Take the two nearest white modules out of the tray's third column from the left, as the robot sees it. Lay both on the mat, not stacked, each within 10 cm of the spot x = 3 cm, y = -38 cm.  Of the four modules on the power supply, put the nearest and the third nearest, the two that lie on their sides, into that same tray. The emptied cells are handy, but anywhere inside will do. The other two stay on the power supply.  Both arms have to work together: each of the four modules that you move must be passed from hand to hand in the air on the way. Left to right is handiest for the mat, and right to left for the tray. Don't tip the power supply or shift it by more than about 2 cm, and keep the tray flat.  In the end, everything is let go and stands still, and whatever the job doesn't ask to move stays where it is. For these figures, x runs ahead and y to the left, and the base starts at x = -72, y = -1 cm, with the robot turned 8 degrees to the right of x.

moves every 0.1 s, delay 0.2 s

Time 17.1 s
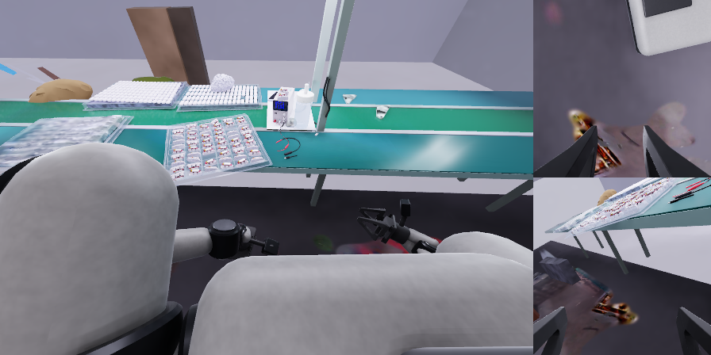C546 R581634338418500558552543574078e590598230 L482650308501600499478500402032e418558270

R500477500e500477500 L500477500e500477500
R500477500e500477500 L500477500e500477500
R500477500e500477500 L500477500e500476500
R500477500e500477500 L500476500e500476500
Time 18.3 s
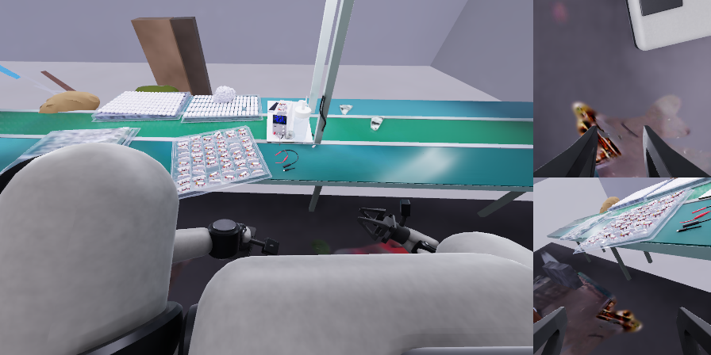C546 R580636338418500558552543574078e590600230 L482652308501600499479500402032e417560269

R500476500e500477500 L500477500e500477500
R500477500e500477500 L500477500e500477500
R500477500e500477500 L500477500e500477500
R500477500e500477500 L500477500e500477500
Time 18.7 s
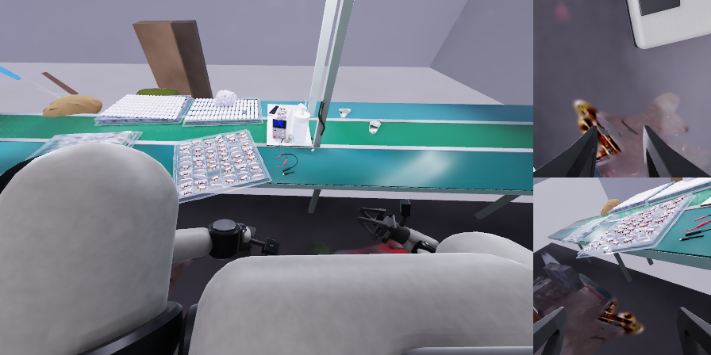C546 R582634336419500558552543574078e591599228 L483650306501600499478500402032e419558268

R500482500e500482500 L500482500e500482500
R501488500e500489500 L500488500e500488500
R500495500e500494501 L500494501e500494500
R500498499e499495501 L499497500e500496499
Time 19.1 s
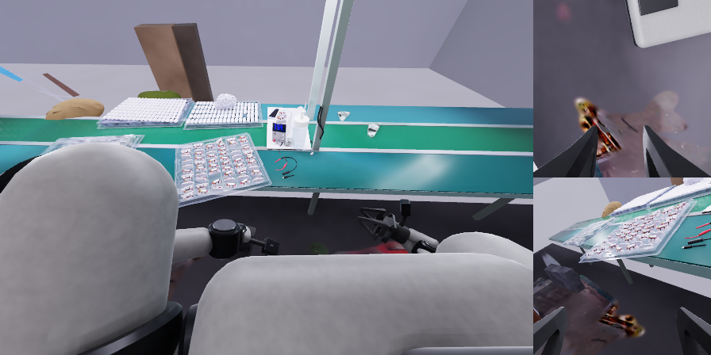C547 R581639333418500558552543574078e591604225 L483656303501600500478500402032e418564264

R500498500e499496501 L499497499e500496499
R500497500e499496501 L499497499e500496499
R500497500 L499497500
R500497500 L500497500
R501497500 L500497500
R501497500 L500497500
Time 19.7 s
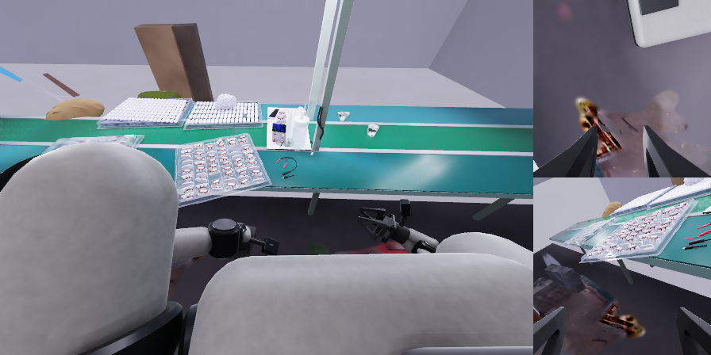C547 R581639333418500558552543574078e591604226 L483655303501600500478500402032e418564265

R500497500 L500497500
R500497500 L500497500
R500497500 L500497500
R500498500 L500497500
R500498500 L500497500
R500498500 L500498500
R500498500 L500498500
R500498500 L500498500
R500497500 L500498500
R500497500 L500498500
R500498500 L500498500
R500498500 L500497500
R500497500 L500497500
R500497500 L500498500
R500497500 L500498500
R500498500 L500497500
R500498500 L500497500
R500497500 L500497500
R500497500 L500498500
R500497500 L500497500
R500498500 L500497500
R500497500 L500498500 B505501501
R500497500 L500498500 B510501502
R500497500 L500497500 B514502502
R500498500 L501497500 B518503502
R500498500 L500498500 B519503503
R500497500 L500497500 B519504503
R500497500 L500497500 B519504503
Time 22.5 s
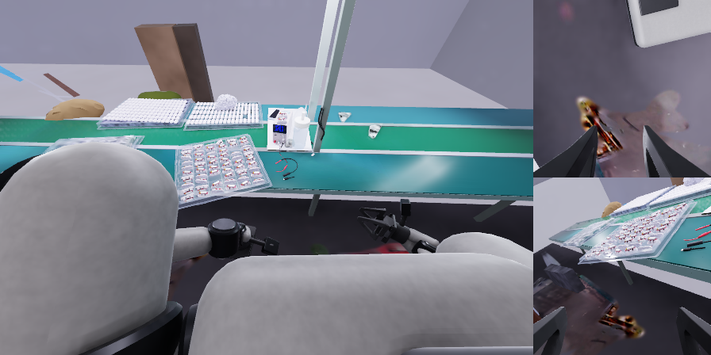C547 R581635338417500556551543575078e593600230 L483651306501600500480500402032e420559266

R500497500 L500498500 B519504503
R500498500 L500498500 B519504503
R500498500 L500497500 B519503503
R500497500 L500497500 B519503503
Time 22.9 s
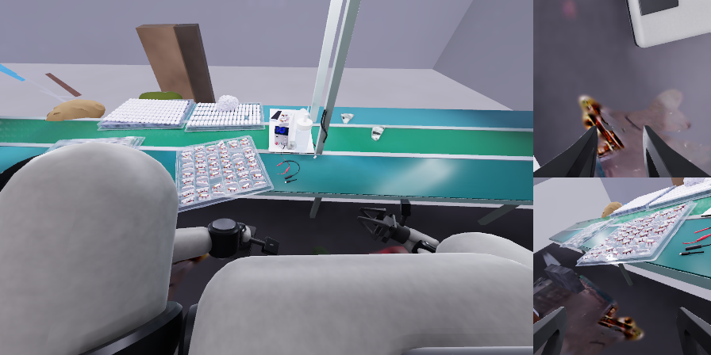C546 R580634340417500556551543575078e592599233 L482650309501600500480500402032e418558268

R500497500 L500498500 B519503503
R500498500 L500498500 B519504503
R500498500 L500497500 B519504503
R500497500 L500497500 B519504503
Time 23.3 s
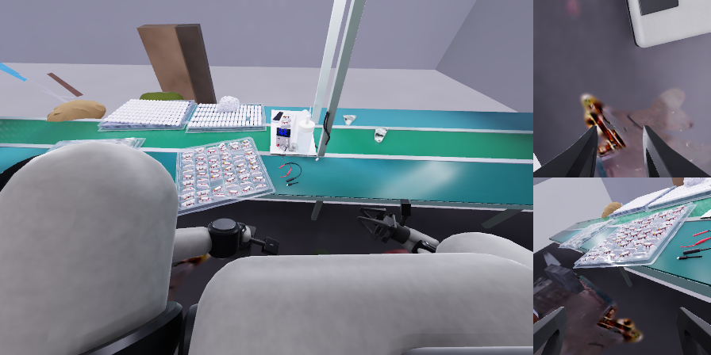C546 R578633338418500557552543574078e588598230 L480649307501600500479500402032e415558268

R500497500 L500498500 B519504503
R500497500 L500498500 B518504503
R500498500 L500497500 B518504503
R500498500 L500497500 B518504503
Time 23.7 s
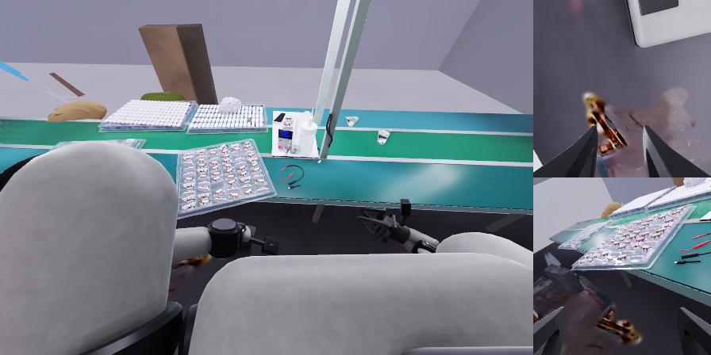C547 R576635334418500557551543574078e587600226 L478651303501600500479500402032e414559264

R500497500 L500497500 B519503503
R500497500 L500497500 B519503503
R500497500 L500498500 B519503503
R500497500 L500498500 B519504503
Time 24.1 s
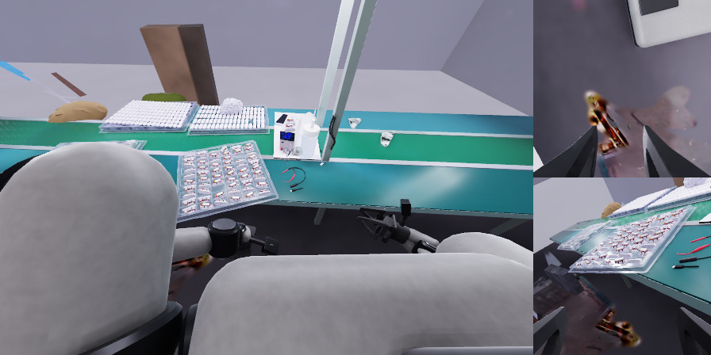C547 R581637336418500558552543574078e591602228 L482653306501600500479500402032e418561267

R500498500 L500497500 B519504503
R500498500 L500497500 B519504503
R500497500 L500498500 B519504503
R500497500 L500498500 B519503502
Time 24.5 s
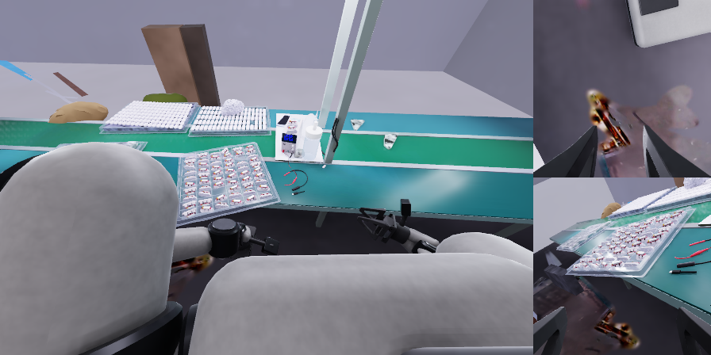C546 R583635333418500558552543574078e593600226 L484651304501600500478500402032e420559265

R500498500 L500497500 B519503503
R500498500 L500497500 B519503503
R500497500 L500498500 B519504503
R500497500 L500497500 B519504503
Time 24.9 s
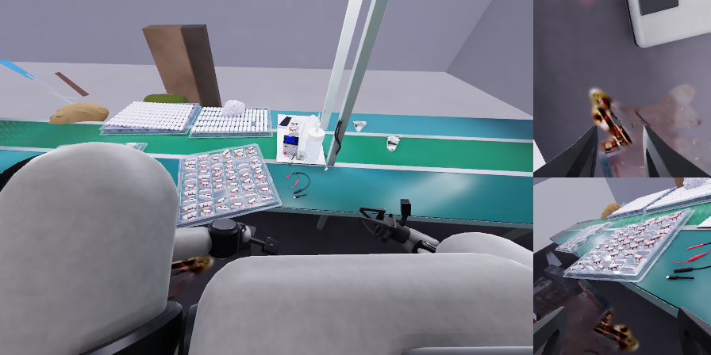C546 R578630339418500557551543575078e589595232 L480646309501600500480500402032e416554269

R500498500 L500497500 B519504503
R500498500 L500498500 B519504503
R500497500 L500497500 B519504503
R500497500 L500497500 B519504503
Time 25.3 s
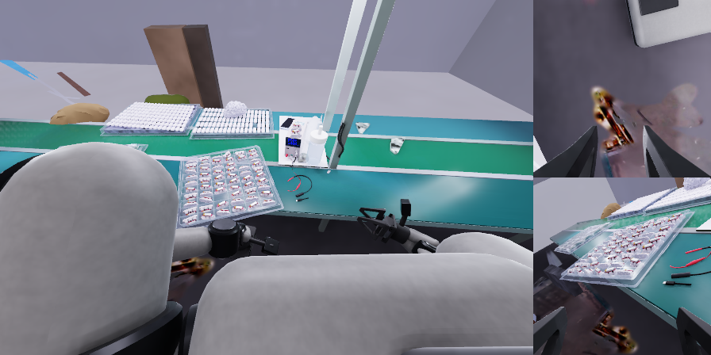C546 R580635337419500558553543573078e589600230 L481651309501600500478500403032e417559270

R500497500 L500498500 B519503503
R500498500 L500498500 B519503503
R500498500 L500497500 B519503503
R500497500 L500497500 B519504503
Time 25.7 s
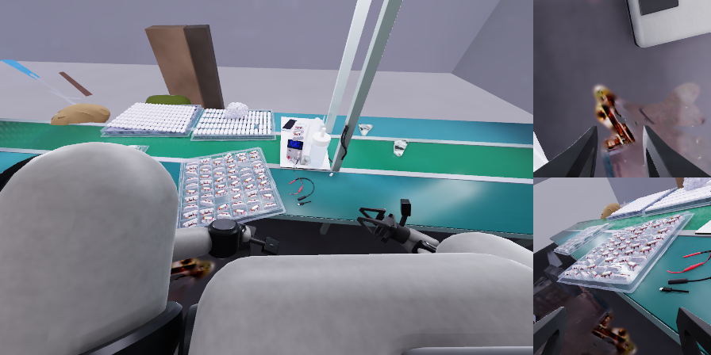C546 R580636336418500557552543574078e590601229 L481652306501600500479500402032e417560267

R500497500 L500498500 B519504503
R500497500 L500497500 B519504503
R500498500 L500497500 B519504503
R500498500 L500498500 B519503503
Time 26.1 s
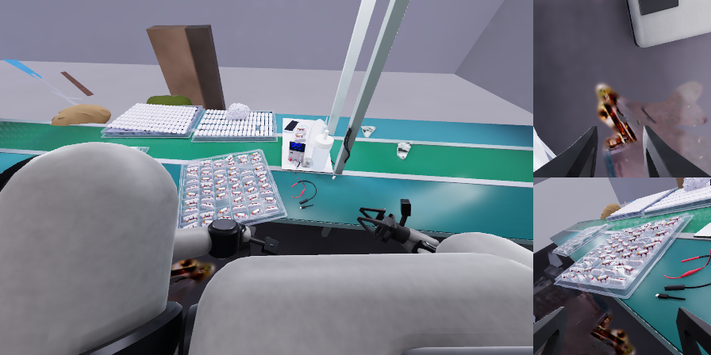C546 R583635339418500557552543574078e593600231 L485651309501600500479500402032e421559269

R500497500 L500498500 B519503503
R500497500 L500497500 B519503503
R500498500 L500497500 B519504503
R500498500 L500498500 B519504503
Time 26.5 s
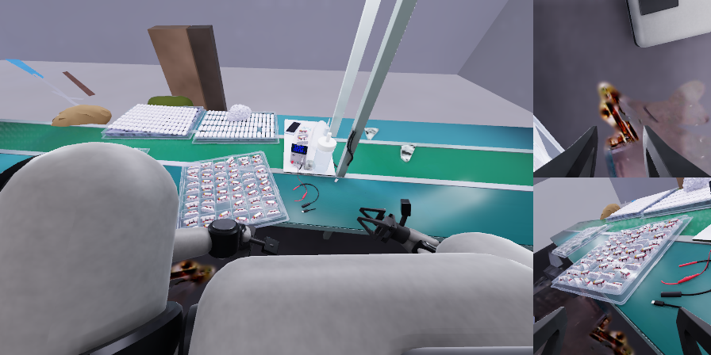C546 R584635338418500557551543575078e595600231 L486651307501600500480500402032e422559267

R500497500 L500497500 B519504503
R500497500 L500497500 B518504503
R500497500 L500498500 B518504503
R500498500 L500498500 B518503503
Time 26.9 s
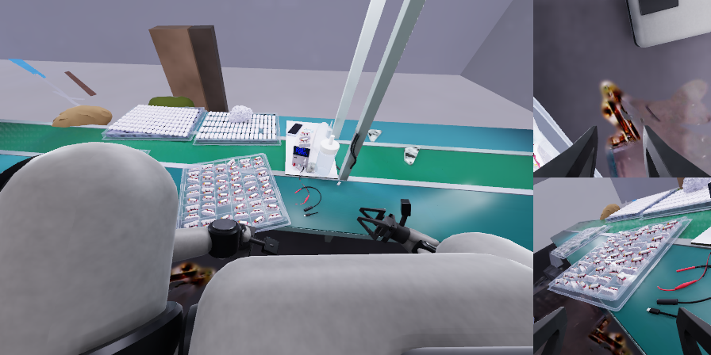C546 R577634341418500558552543574078e587599233 L478650311501600500479500402032e414558272

R500498500 L501497500 B519503503
R500497500 L500497500 B519503503
R500497500 L500498500 B519504503
R500498500 L500498500 B519504503
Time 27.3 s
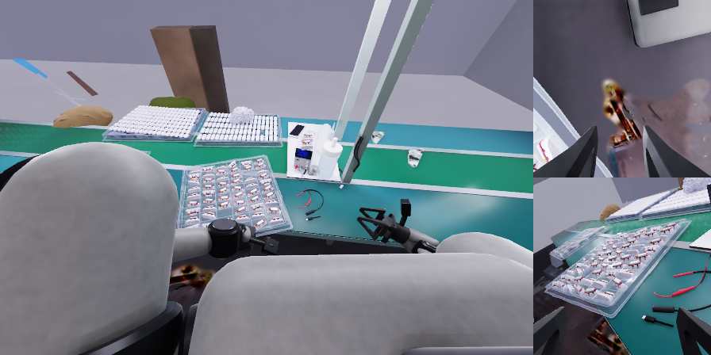C547 R579636334419500558552543574078e588601226 L480652305501600500478500402032e415560266

R500498500 L500497500 B519504503
R500497500 L500497500 B519504503
R500497500 L500497500 B519503503
R500497500 L500497500 B519503503
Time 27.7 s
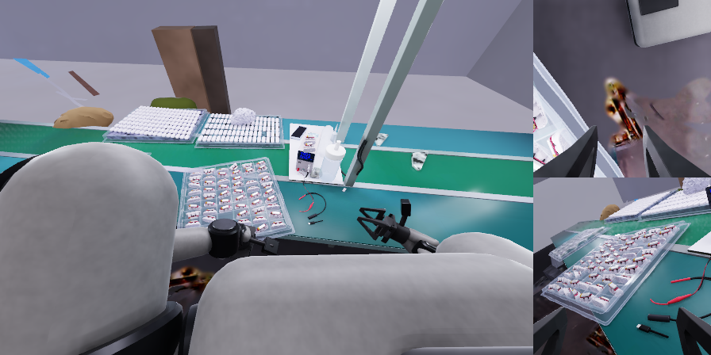C545 R579633340418500557552543574078e589598232 L481649310501600500479500402032e417557270

R500497500 L500498500 B519503503
R500498500 L500498500 B519504503
R500498500 L500497500 B519504503
R500497500 L500497500 B519504503
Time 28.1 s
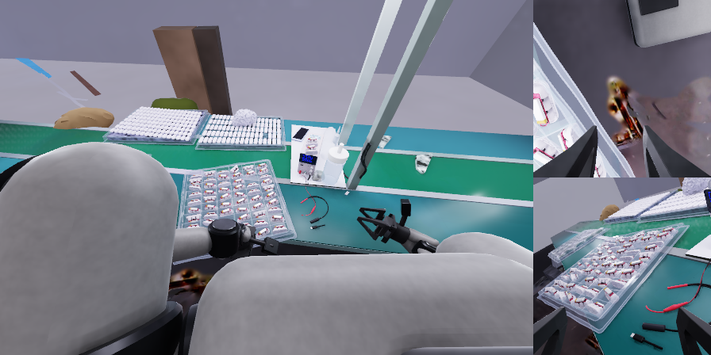C547 R582638337418500557551543574078e593603229 L484653306501600500480500402032e420562266

R500497500 L500497500 B519504503
R500498500 L500498500 B519503503
R500498500 L500498500 B519503503
R500497500 L500497500 B519503503
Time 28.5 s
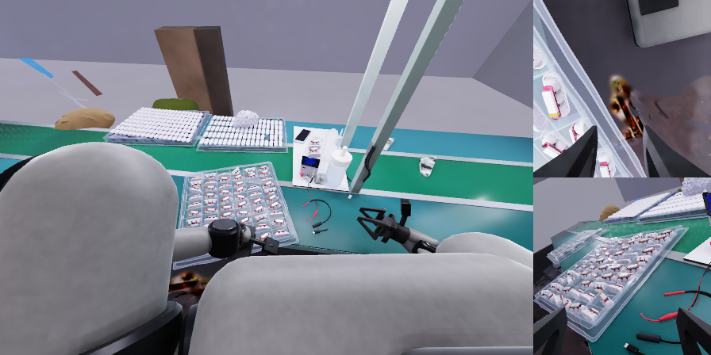C546 R581636339418500557552543574078e592601231 L483652309501600500479500402032e419560269

R500497500 L500497500 B519504503
R500498500 L500498500 B519504503
R500498500 L500497500 B519504503
R500497500 L500497500 B519504503
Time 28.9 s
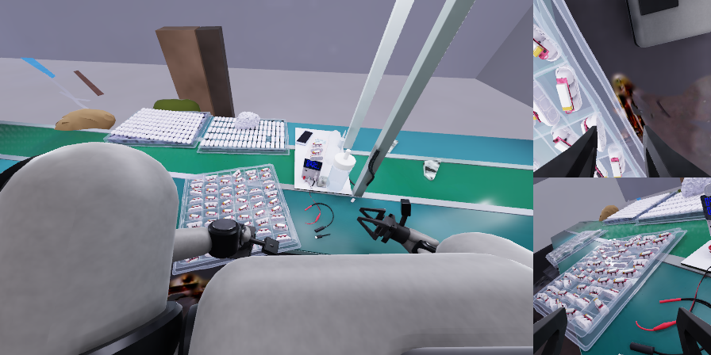C545 R578633338418500558552543574078e588598230 L480649309501600500478500402032e415557270

R500497500 L500498500 B519503503
R500497500 L500498500 B519503503
R500498500 L500497500 B519503503
R500497500 L500497500 B519504503
